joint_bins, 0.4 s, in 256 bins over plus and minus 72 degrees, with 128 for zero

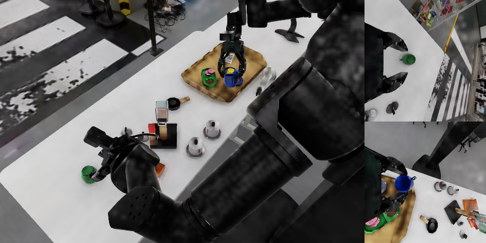R joints -46 -54 62 -75 -4 -1 82, 377 -286 131, -32 37 -87, 94 27 -22, 60. L joints -33 51 -63 -86 93 -2 50, 526 377 86, 63 30 -72, 46 -89 3, 74. Camera 5 535 918, 38 -48 -79, -78 -62 0

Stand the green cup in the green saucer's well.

131 117 135 119 161 119 103 50 127 126 128 132 127 128 129 197
